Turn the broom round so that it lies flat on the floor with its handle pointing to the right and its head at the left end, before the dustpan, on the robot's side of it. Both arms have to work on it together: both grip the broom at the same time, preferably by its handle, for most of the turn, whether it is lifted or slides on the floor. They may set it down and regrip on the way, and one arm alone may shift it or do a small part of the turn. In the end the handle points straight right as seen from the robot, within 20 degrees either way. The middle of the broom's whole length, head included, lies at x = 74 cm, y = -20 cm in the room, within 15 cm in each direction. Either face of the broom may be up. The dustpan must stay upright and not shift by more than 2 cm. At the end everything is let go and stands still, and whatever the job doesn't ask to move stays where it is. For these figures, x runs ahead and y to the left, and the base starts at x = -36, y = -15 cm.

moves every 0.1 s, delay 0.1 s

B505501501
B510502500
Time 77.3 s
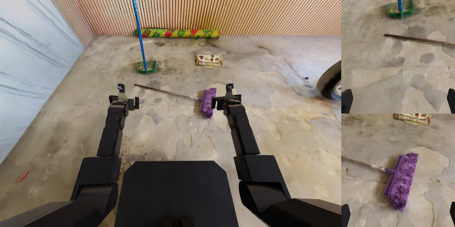C560 R576624351509552585599483500099e582602234 L438623350490551586599514503099e434603232

B515503500
B518504500
B520505500
B520505499
B520505499
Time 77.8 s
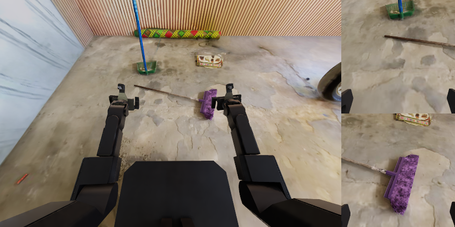C560 R576624351509552585599483500099e582602233 L438623350490551586599514503099e434603231

B520505499
B520505500
B520505500
B520505499
B520505499
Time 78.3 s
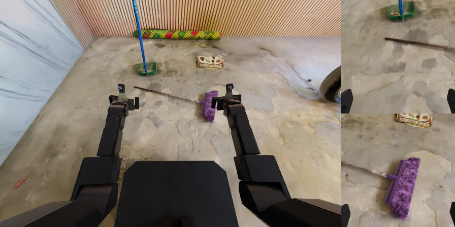C560 R576624351509552585599483500099e582602233 L438623350490551586599514503099e434603231

B519505499
B519505499
B519505499
B520505500
B520505499
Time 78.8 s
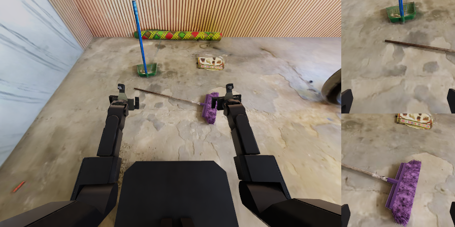C560 R576624351509552585599483500099e582602233 L438623350490551586599514503099e434603231

B520505499
B520505499
B520505499
B520505499
B520505499
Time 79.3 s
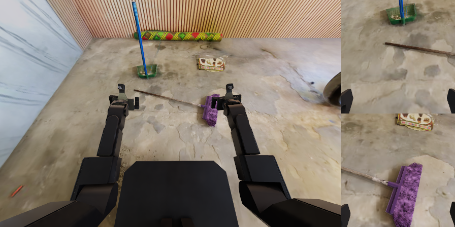C560 R576624351509552585599483500099e582602233 L438623350490551586599514503099e434603231

B520505499
B520505499
B519505499
B519505499
B519504499
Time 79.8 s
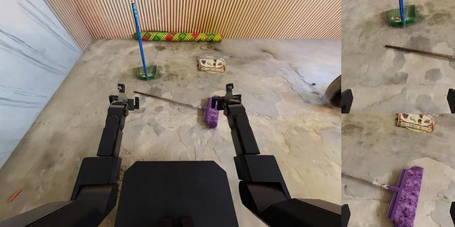C560 R576624351509552585599483500099e582602233 L438623350490551586599514503099e434603231

B520504499
B520504499
B520505499
B520505499
B520505499
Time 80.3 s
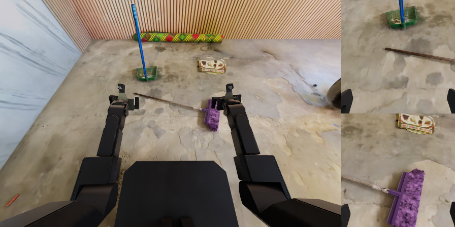C560 R576624351509552585599483500099e582602233 L438623350490551586599514503099e434603231

B520505499
B520505499
B520505499
B519505499
B519505499
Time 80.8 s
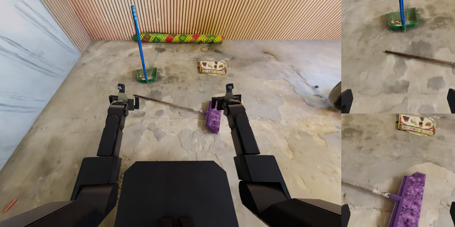C560 R576624351509552585599483500099e582602233 L438623350490551586599514503099e434603231

B519505499
B520505499
B520505499
B520505499
B520505499
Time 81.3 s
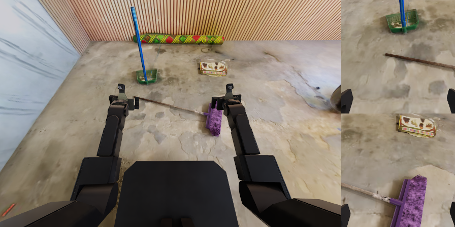C560 R576624351509552585599483500099e582602233 L438623350490551586599514503099e434603231

B520505499
B520505499
B520505499
B520505499
B520505499
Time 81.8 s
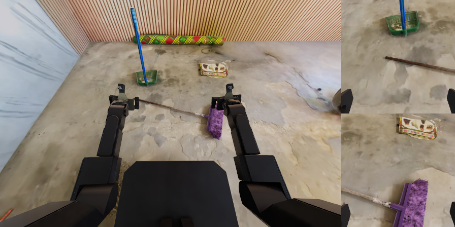C560 R576624351509552585599483500099e582602233 L438623350490551586599514503099e434603231

B520505499
B519505499
B519505499
B519505499
B520505499
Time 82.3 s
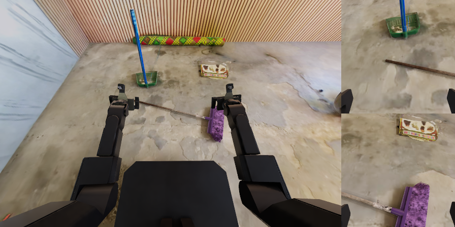C560 R576624351509552585599483500099e582602233 L438623350490551586599514503099e434603231

B520505499
B520505499
B520505499
B520505499
B520505499
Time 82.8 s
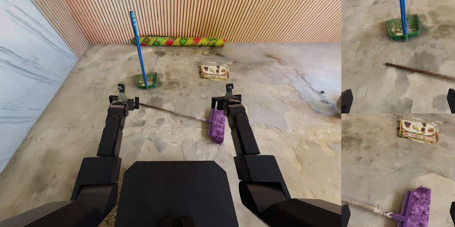C560 R576624351509552585599483500099e582602233 L438623350490551586599514503099e434603231

B520505499
B520505499
B519505499
B519505499
B519505499
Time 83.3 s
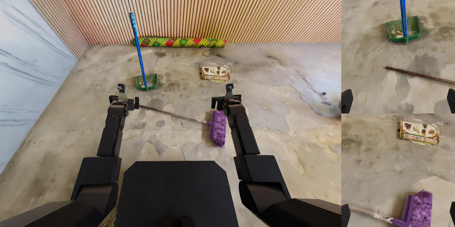C560 R576624351509552585599483500099e582602233 L438623350490551586599514503099e434603231

B520505499
B520505499
B520505499
B520505499
B520505499
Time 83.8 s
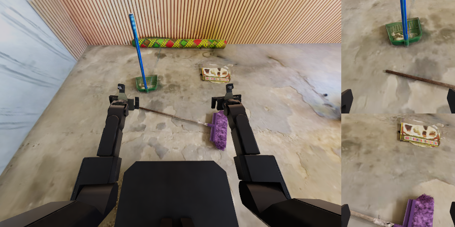C560 R576624351509552585599483500099e582602233 L438623350490551586599514503099e434603231

B520505499
B520505499
B520505499
B519505499
B519505499
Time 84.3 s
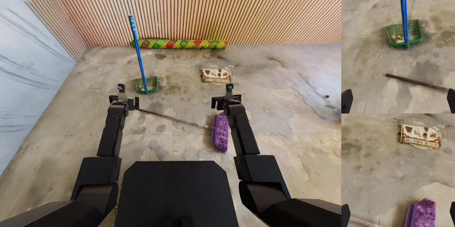C560 R576624351509552585599483500099e582602233 L438623350490551586599514503099e434603231

B519505499
B520504500
B520504499
B520504499
B520505499
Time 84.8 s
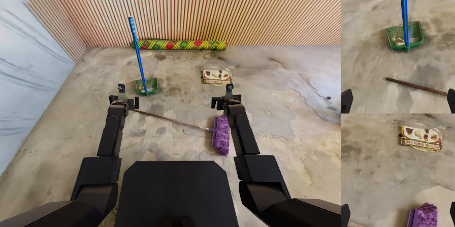C560 R576624351509552585599483500099e582602233 L438623350490551586599514503099e434603231

B520505499
B520505499
B520505499
B520505499
B519505499
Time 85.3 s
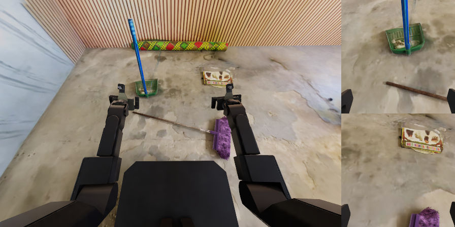C560 R576624351509552585599483500099e582602233 L438623350490551586599514503099e434603231

B519505499
B519505499
B520505499
B520505499
B520505499
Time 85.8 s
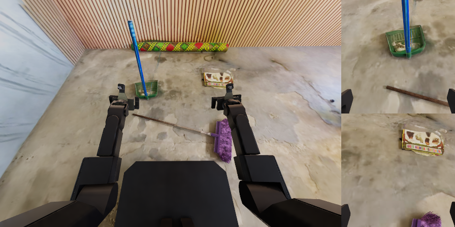C560 R576624351509552585599483500099e582602233 L438623350490551586599514503099e434603231

B520505499
B520505499
B520505499
B520505499
B520505499
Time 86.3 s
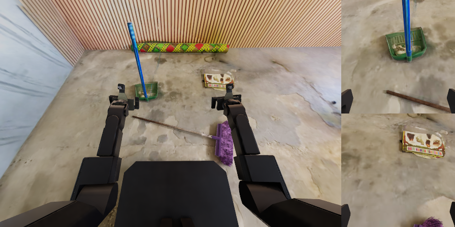C560 R576624351509552585599483500099e582602233 L438623350490551586599514503099e434603231

B519505499
B519505499
B519505499
B519505499
B520505499
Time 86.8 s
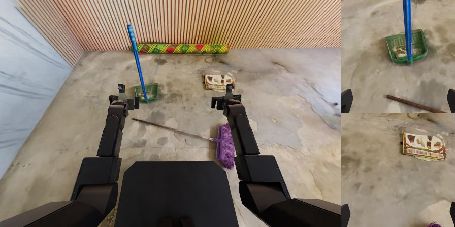C560 R576624351509552585599483500099e582602233 L438623350490551586599514503099e434603231

B520505499
B520505499
B520505499
B520505499
B520505499
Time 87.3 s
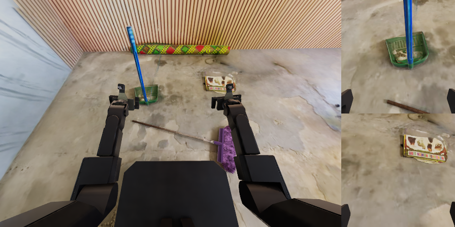C560 R576624351509552585599483500099e582602233 L438623350490551586599514503099e434603231

B520505499
B520505499
B519505499
B519505499
B519505499
